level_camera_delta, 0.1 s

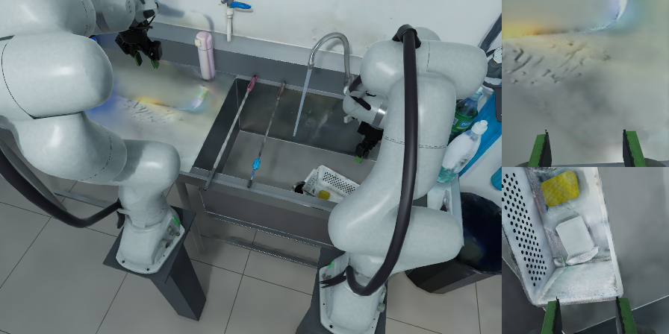R 433 1023 786, -11 99 -12, 73 16 67, 42. L -327 674 894, 6 98 19, 96 -1 -29, 54. Camera 1313, 0 81 58, 100 0 0

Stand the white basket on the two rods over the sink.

R497542509501492502500 L499498497501499500501
